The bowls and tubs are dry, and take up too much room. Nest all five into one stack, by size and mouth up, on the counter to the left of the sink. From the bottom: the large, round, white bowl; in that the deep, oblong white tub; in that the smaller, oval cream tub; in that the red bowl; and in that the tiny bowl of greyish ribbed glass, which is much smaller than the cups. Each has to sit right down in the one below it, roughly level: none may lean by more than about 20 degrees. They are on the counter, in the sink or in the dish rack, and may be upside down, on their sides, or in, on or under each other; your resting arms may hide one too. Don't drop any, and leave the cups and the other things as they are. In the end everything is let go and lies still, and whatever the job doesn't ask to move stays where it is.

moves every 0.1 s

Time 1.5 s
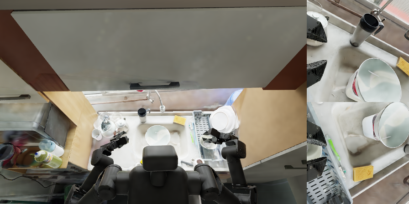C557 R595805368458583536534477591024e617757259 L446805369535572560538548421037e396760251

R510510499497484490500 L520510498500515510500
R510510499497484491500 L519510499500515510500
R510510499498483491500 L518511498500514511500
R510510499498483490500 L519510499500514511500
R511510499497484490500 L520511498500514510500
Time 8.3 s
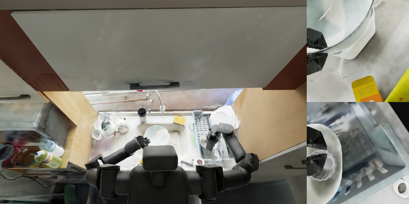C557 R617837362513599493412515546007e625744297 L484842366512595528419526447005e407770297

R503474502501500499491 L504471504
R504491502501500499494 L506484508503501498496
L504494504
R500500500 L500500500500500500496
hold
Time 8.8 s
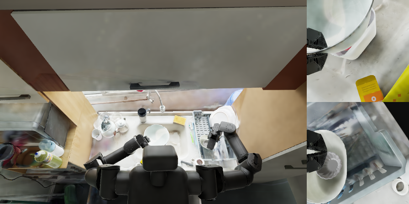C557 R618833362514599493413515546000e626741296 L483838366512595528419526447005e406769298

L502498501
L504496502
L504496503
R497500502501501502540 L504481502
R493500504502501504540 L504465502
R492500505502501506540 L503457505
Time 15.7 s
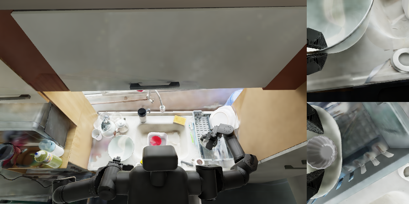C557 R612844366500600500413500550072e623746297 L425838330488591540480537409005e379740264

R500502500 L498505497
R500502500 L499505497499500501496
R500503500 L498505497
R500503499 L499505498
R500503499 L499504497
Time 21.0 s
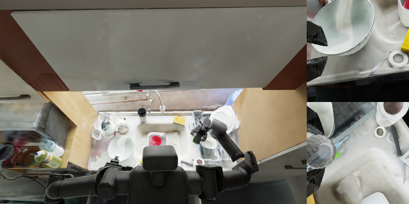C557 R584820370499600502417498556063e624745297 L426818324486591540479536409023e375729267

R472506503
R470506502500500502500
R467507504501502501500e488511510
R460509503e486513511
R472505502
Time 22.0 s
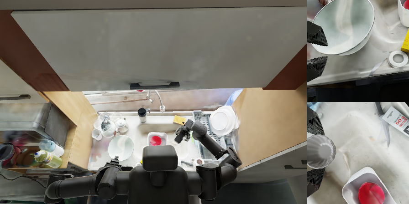C557 R555827374496600504421495561063e610758305 L426818324486591540479536409023e375729267

R470506505501502500500
R460507503501501501500
R471506502
R472506501500501501500
R469508504500503501500e481505513
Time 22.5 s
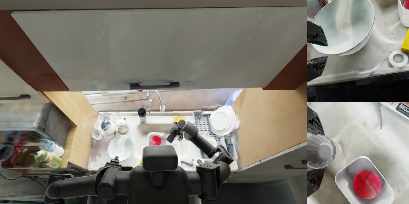C557 R540831376496600505423493564063e601763310 L426818324486591540479536409023e375729267

R460508503e478505515
R473505503
R472505503501501501500
R468508504501503501500
R460509502
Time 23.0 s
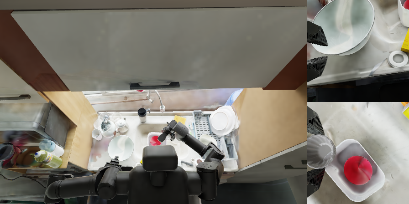C557 R525834378495600506426492566063e591766315 L426818324486591540479536409023e375729267

R471505502501501501500
R472505502e482500510
R468509503501502501500e478500512
R462509503
R472505503501501501500
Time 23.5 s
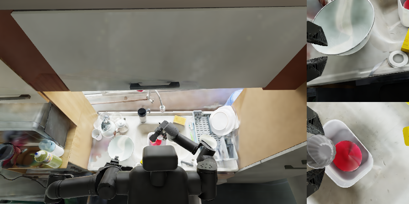C557 R510838380494600507428490568063e580768319 L426818324486591540479536409023e375729267

R477513502
R479524503500501500500
R477527500500501500500
R483517500
R492517499e492498505
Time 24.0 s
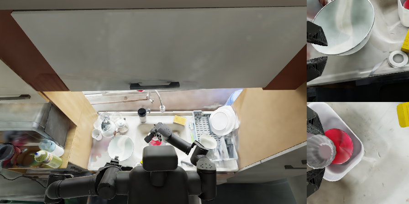C557 R501848381493599508429489570063e570769321 L426818324486591540479536409023e375729267

R497520500e495497505
R501518501
R499514501
R498511500
R498509499
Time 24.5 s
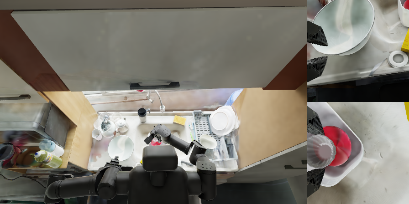C557 R501856381493599508429489570063e569769322 L426818324486591540479536409023e375729267

R498508499
R498507498
R498507498
R498507498e499496505
R498506498e499496506
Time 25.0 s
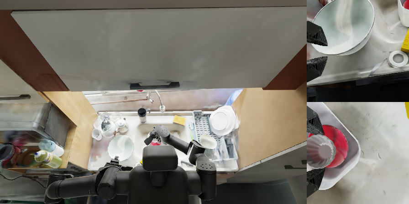C557 R500859380492599508429489570063e568769322 L426818324486591540479536409023e375729267

R501504503
R502502502
hold
hold
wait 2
R499502500
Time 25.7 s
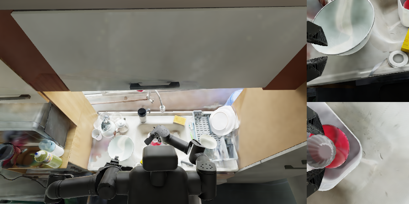C557 R501860381493599508429489570063e568768323 L426818324486591540479536409023e375729267

R500505501
R500506501
R499505500
R499505500
R499506500
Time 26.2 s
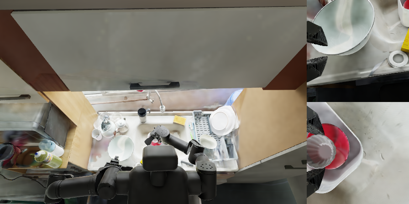C557 R501863381493599508429489570063e567768323 L426818324486591540479536409023e375729267

R500506500
R499505500e498496505
R499506500e498496505
R502505503
R501505502
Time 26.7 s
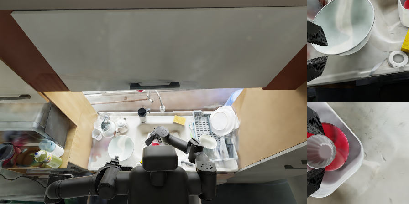C557 R501866382493599508429489570063e566767324 L426818324486591540479536409023e375729267

R499505500
R499505501
R499505500
R499505500
R498505500
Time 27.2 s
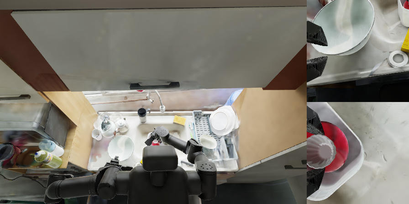C557 R501868382493599508429489570063e564767324 L426818324486591540479536409023e375729267

R499505500
R499505500
R499506500e497496504
R499506500e496496505
R500500500500500500500
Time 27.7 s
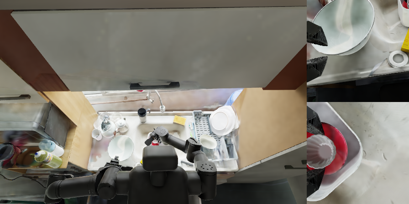C557 R500870382492599509429488570063e563766325 L426818324486591540479536409023e375729267

R500500500
hold
hold
R505500500
R511500500
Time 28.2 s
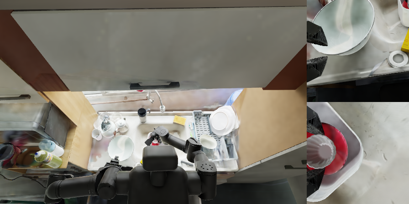C557 R501870382492599508429489570063e564766325 L426818324486591540479536409023e375729267

R514500500
R513501499
R508500499
R506500499
R506500499
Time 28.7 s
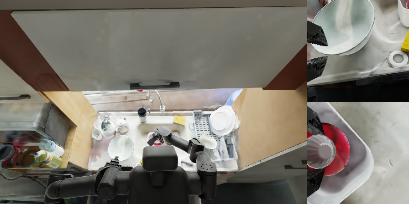C557 R506870382492599508429489570063e568766325 L426818324486591540479536409023e375729267

R507500499
R505500499
R504500499
R505500499
R506500499
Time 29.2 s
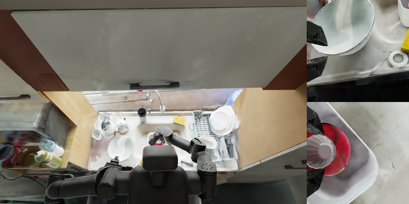C557 R508870382492599508429489570063e570766324 L426818324486591540479536409023e375729267

R504500499
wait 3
R501502498
R502503498
R502504498
R500500500
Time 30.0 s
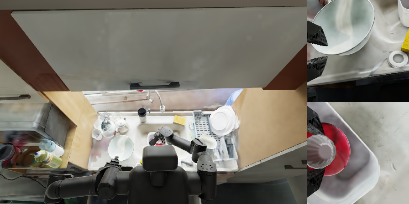C557 R509870382492599508429488570063e571766324 L426818324486591540479536409023e375729267

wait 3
R502500500
R504500500
R506500500
R506500501
R505500500
R503500500
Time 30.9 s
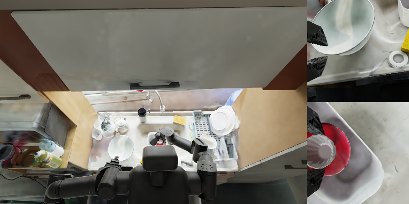C557 R511870382492599508429489570063e573766324 L426818324486591540479536409023e375730267

hold
hold
hold
R500500500500500500514 L511502510499506503494
R500500500500500500509 L523504519499511507494
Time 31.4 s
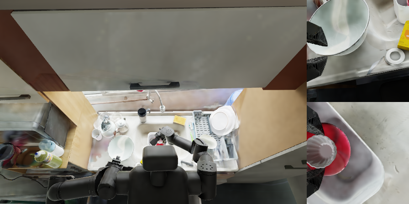C557 R511869382492599508429489570066e573766324 L430819325486591539472534410020e377734265

R500500500500500500507 L517503520501508506495
R501496498500500500505 L518503521501507503500
R502491498 L523502524500509504500
R502489500 L524501525500509504500
R501483501 L526500526500510502500
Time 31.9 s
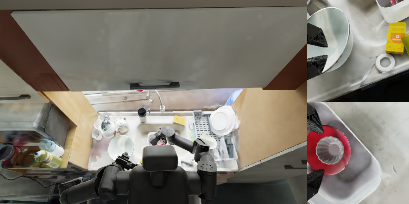C557 R512866381492599508429489570072e576766324 L442821334485591540455529416017e385751263

R501477501 L527500527499511500500
R500478503 L522499523499509500500
R504474503 L521498523499509499500
R508467501 L525501523498511497500
R507473503 L518499521499509498500
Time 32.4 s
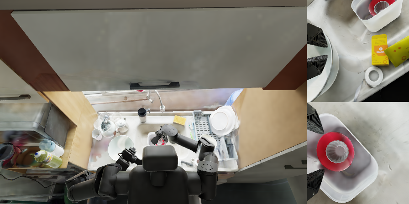C557 R514853380492599508429489570072e583763323 L455822343495593537440527424017e390759271

R513476501502500502500 L514500519499507499500
R520474498 L517502518499508498500
R524475498 L517502518499508498500
R524476497502501501500 L515503517498508499500
R526476496 L515504517498508499500
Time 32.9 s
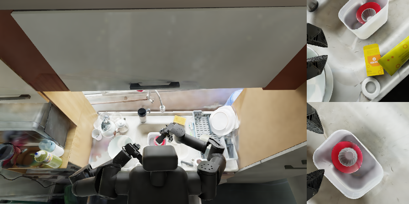C557 R523841378490599510429486569072e596759320 L464824350503595532431525433017e393763279

R529477494501500501500 L515504518499507499500
R519485498 L509502512500504499500
R521486497501500501500 L510505511499505499500
R525482494 L513509512497507500500
R532479496502501501500 L514509517498507500500
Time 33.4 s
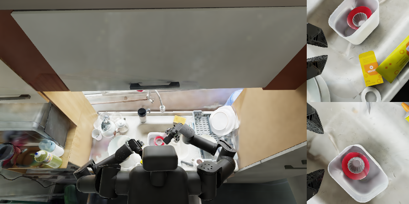C557 R535832375488599511430483569072e609753314 L471827355508596528424524440017e397766286

R520486498 L509505512499504500500
R522489497501500501500 L508506511499504500500
R527486494501500502500 L512509511498506500500
R536484496502501501500 L513510514498506500500
R523490497 L508506511499504500500
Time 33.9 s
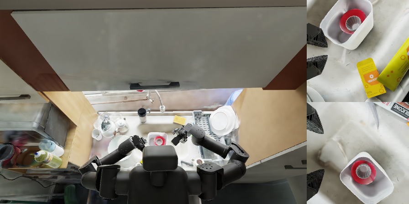C557 R547825372486598513430480569072e620744306 L477832360510597524419522446017e402768293

R525493496 L507506510499504500500
R529492493502500501500 L510509510498505500500
R538491494 L512510513498506500500
R526495495 L508506510499504500500
R526497497501500501500 L506505509499503500500
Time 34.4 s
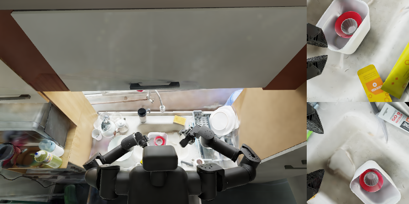C557 R560822369484598515430478568072e628734299 L482836364512597520414520452017e406769299

R529497494 L509508509498505499500
R541497494501501500500 L510509511498505499500
R528498496 L505505509499503500500
R529500496 L506505508499503500500
R531500494501500501500 L508507509499504499500
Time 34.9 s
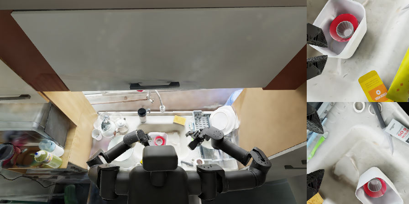C557 R573821365481597517430475567072e633724291 L486840367515598515411520458017e410770304

R540500494502501500500 L509508510499505499500
R529501495 L505505507499503500500
R528501494500501500500 L505504507499503500500
R531501493 L507506507499504500500
R542501493501501500500 L507507509499504499500
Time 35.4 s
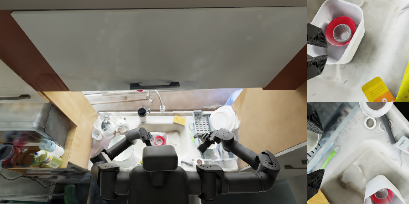C557 R589820362479596519431472567072e635713285 L490843370517598512409520464017e414769309

R527501496 L505504506
R529501495 L503504506499502500500
R531500494501500501500 L506506505499503500500
R541501493502501500500 L506507507499504499500
R528501495 L504504505
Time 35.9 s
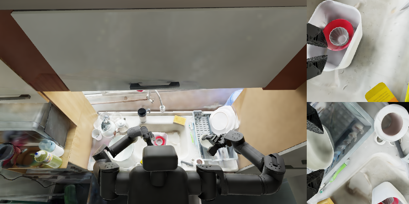C557 R603821358478595521432470566072e636706281 L493846372519598509407520469017e418769313

R527501494 L502504506500501500500
R531500494501500501500 L505505505499502500500
R539501494e499487500 L504505505499503500500
R528501495500501500500e499490502 L503503505
R523503492 L502503504500502500500
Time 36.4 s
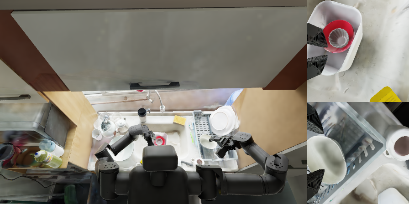C557 R616820355477595522432468566072e636702280 L495849374519598507406520471017e420768316

R520503494500500500500 L502502503
R520500498 L501501504
R516500497501500500500 L501501503500501499500
R514500498 L501501502
R511501497 L500501503
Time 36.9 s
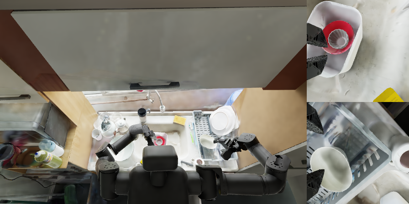C557 R624821353476594523432467566072e636701280 L496849375520598506406521473017e422768317

R509501498 L501501502
R507501499 L501501502
R507500499
R506500499 L501500502500501500500
R507501499500500501500
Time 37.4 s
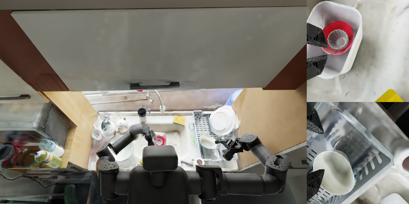C557 R627821352476594523433467566072e636701280 L496850375520598506406521473017e422768317

R506501499
R502501501
hold
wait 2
R497509503501500500494 L500512500499500501500
R494519505501500500494 L501524500499500502500
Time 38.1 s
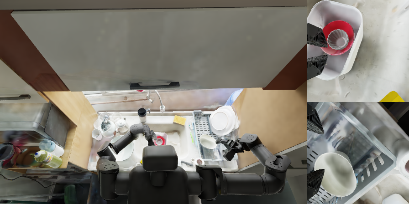C557 R627823353476594524433466566070e636703281 L497853376520598506406520474017e424768318

R491524504501500501488 L500528499
R491523504500501501488 L501525499499501502500
R495514502500501500488 L499515500
R496513503500500500488 L501511501
R496514503500500500488 L501512502
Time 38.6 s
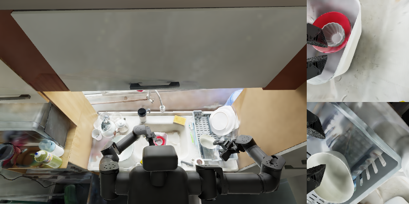C557 R625832355476594525433465566052e636710282 L497863376518598505405518474017e429769320

R495514503500500500488 L501513500
R497509502500500500488 L500509500
R499504501500500500488 L500507500
R501502500500500500489 L501506501
R501501500500500500493 L500506501
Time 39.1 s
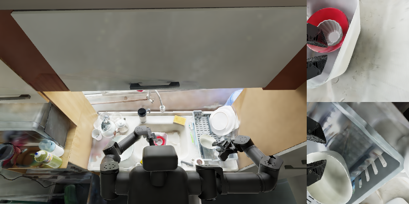C557 R624835355475594524433465566034e636713283 L498867376518598504405518474017e431769320

L500506501
L500506500
L501505500
L500505500
L500503501
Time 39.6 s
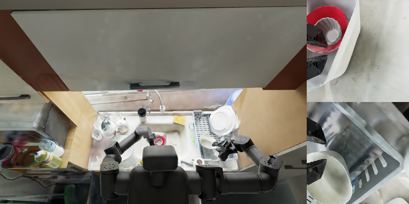C557 R623835355475594525433465566032e636713283 L498869376518598505405518474017e433769321

hold
hold
hold
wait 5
R500500500500500500492 L500500499500500500492
R500500500500500500492 L500500499500500500492
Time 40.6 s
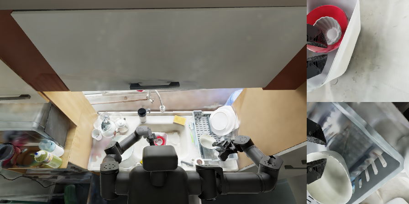C557 R623835355475594525433465566028e636713283 L498870376518598505405518474013e433769321

R500500500500500500484 L500500499500499500489
R500500500500500500484 L499500500500499501491
R500500500500500500485 L499500500500500501493
R500500500500500500489 L498501499500500501495
R500500500500500500491 L498501499500500500495
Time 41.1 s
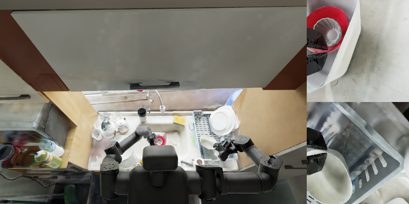C557 R623835355475594525433465566005e636713283 L499869376518598505405518474005e433769321

R500500500500500500493 L498501499500500500495
L498502499
L499502499
L499502499
R500487500 L499489498501500495495
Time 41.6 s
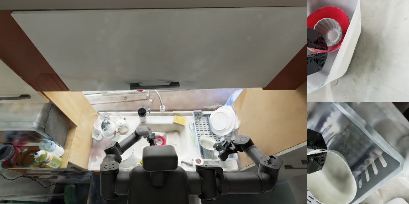C557 R623834355475594524433465566003e636713283 L499868376519598505405520474004e432769320

R500474500 L499477498503500490495
R502475502 L499478500503500490500
R502482502 L504482502503500492500
R500491500 L504489503502500496500
R501496501 L503494503
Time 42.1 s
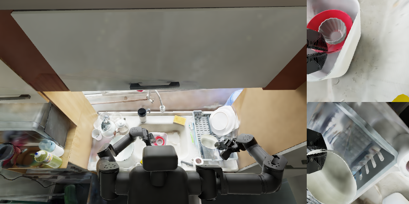C557 R624826355475594524433465566003e636707282 L497862375529595508408530475002e423769316

L504495503
L504495503
L504495503
L502497503
L502498502
